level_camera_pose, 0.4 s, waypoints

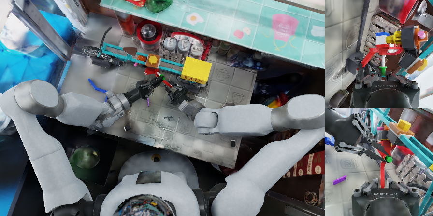R 23 1098 308, -50 54 68, 60 -35 72, 21. L 0 1044 316, 81 16 56, -18 -84 51, 11. Camera 1182, 0 98 18, 100 0 0
R506774327450554568560465572021 L500761329581516556482416551011

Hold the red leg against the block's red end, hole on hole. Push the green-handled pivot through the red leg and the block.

R507774326451554568561465571022 L500761329581516556482416550024
